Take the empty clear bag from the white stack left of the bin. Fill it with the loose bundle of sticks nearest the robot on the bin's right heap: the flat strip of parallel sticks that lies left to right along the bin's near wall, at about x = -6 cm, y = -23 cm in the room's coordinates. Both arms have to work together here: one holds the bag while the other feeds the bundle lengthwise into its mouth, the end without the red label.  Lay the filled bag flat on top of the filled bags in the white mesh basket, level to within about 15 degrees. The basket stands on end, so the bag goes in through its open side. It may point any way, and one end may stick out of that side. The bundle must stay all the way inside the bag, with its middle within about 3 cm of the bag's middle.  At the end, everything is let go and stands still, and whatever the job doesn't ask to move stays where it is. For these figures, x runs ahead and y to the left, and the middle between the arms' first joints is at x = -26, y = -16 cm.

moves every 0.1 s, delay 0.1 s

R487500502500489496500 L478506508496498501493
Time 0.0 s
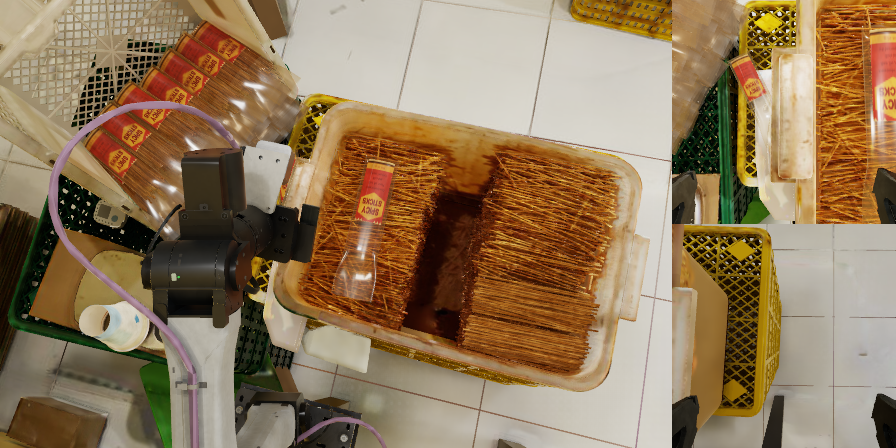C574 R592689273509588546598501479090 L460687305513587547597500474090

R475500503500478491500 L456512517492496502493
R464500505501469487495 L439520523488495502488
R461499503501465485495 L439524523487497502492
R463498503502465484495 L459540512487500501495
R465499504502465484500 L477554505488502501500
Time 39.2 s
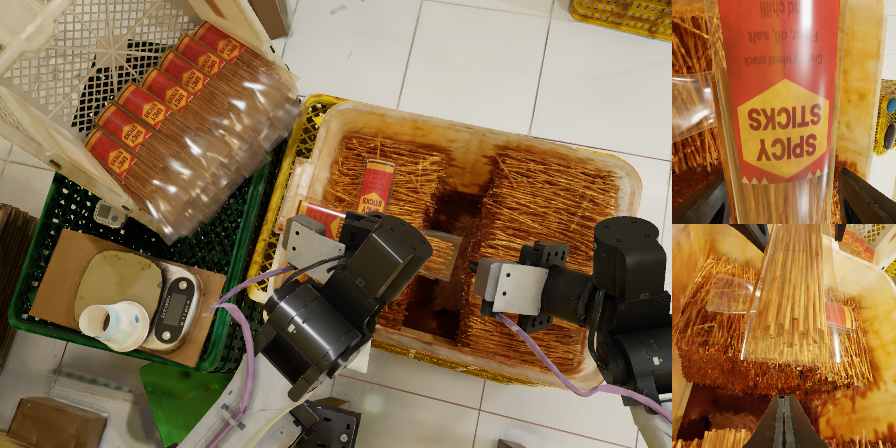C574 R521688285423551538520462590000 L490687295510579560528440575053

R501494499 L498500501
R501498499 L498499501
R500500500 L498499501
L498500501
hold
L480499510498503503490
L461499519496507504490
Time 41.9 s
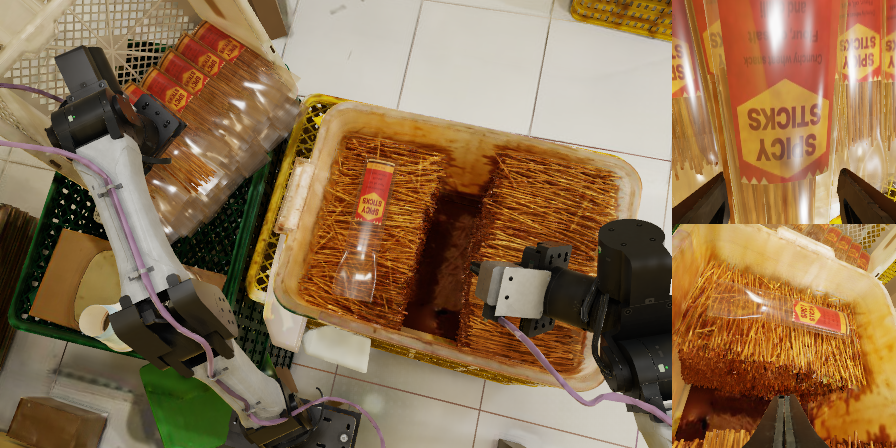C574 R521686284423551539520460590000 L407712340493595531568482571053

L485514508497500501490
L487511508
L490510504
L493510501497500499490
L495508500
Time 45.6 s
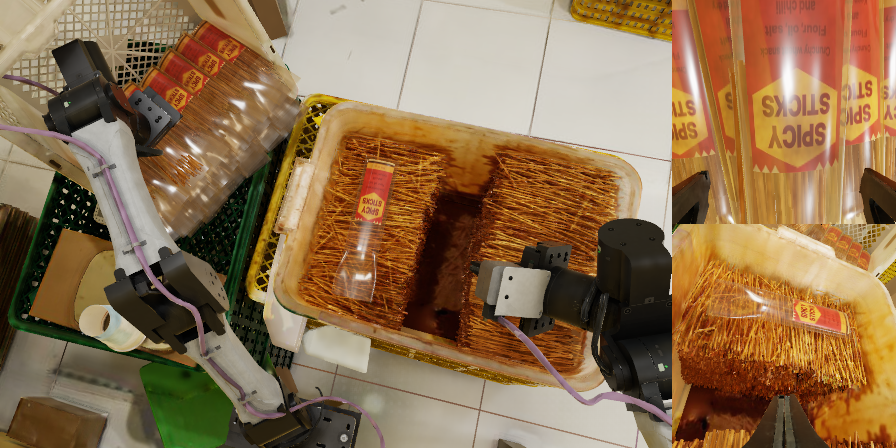C574 R521686284423551539520461590000 L401718342487596524568491573076

L515455486507497519500
L517452480511498519500
L519454474514499518500
L519453476517501518500
L510464489515500514500
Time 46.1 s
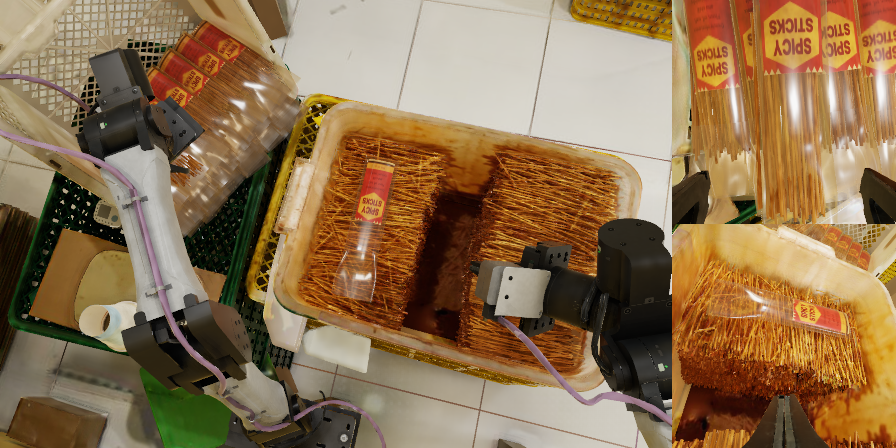C574 R521686284423551539520461590000 L411705332468590530570501571076

L502475500511499509500
L496486508507498506500
L497495507504498504500
L498496505503498503500
L499497505503498502500
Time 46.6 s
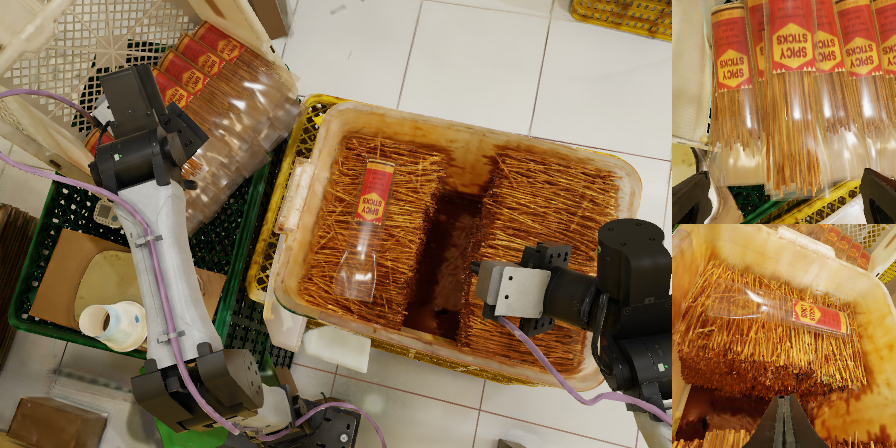C574 R521686284423551539520461590000 L411699331462585537571500571076

L500497504502499502500
L501497504
L500497504
L501497504
L501497504
L501497504
L501497504
L501497504
L500498504
L500498503
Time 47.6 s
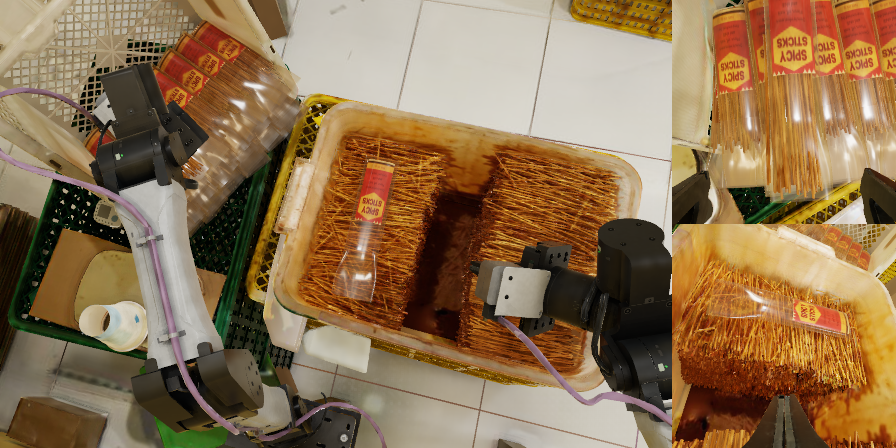C574 R521686284423551539520461590000 L411699331461584537570501571076

L500498503
L500498503
L500498503
L500498503
L500498503
L500498503
L500498503
L501498503
L501499502
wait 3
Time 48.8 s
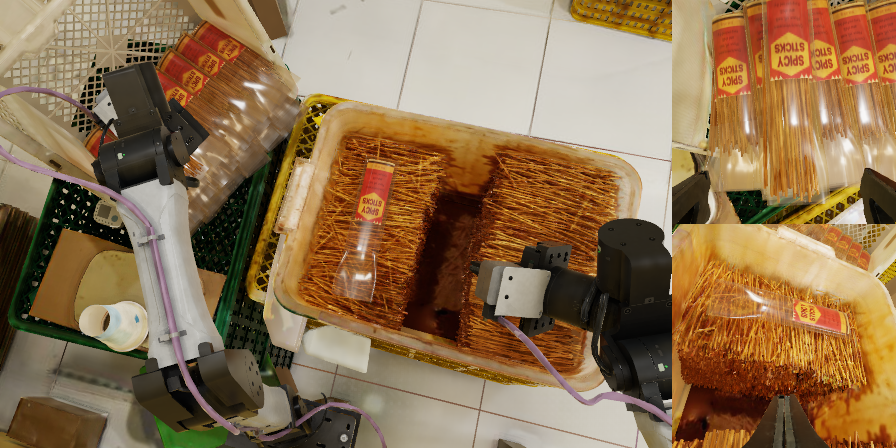C574 R521686284423551539520461590000 L411699332461584538570501571076

hold
hold
hold
hold
hold
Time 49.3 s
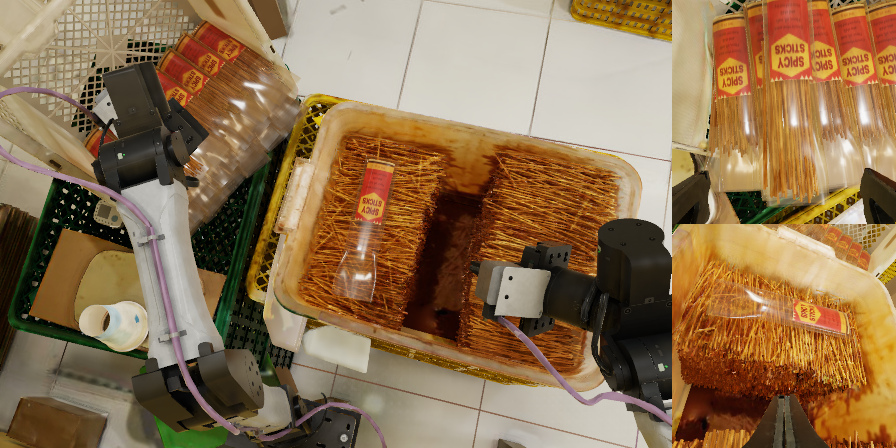C574 R521686284423551539520461590000 L411698332460584538570500572076

hold
hold
hold
hold
hold
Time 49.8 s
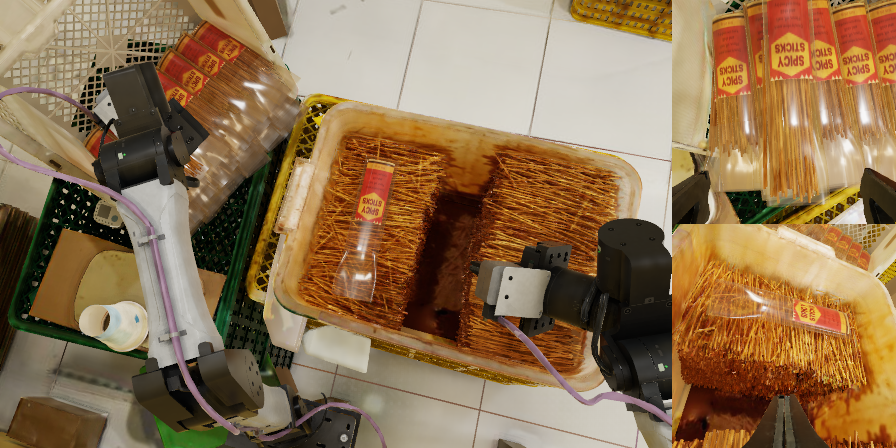C574 R521686284423551539520461590000 L411699332460584538570501572076

done
